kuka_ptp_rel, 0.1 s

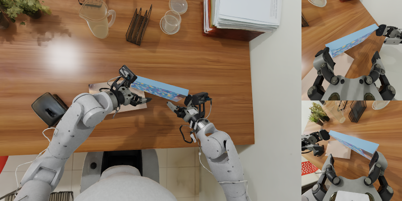R joints -113 -40 102 -134 -19 9 35, 380 -217 214, 73 48 -49, 29 -86 -42, 113. L joints 69 -79 -61 -109 44 -2 -58, 415 -56 212, 40 -77 -50, -67 -61 42, 114. Camera 303 16 921, 9 -16 -98, 3 -99 16

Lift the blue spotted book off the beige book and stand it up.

R: PTP_REL {A1 -2.70, A2 -1.54, A3 2.28, A4 -0.16, A5 -1.04, A6 -0.97, A7 -1.56}
R: GRIP(110.2)
L: PTP_REL {A1 -2.09, A2 -1.39, A3 1.06, A4 3.32, A5 -0.05, A6 -2.34, A7 0.93}
L: GRIP(109.8)
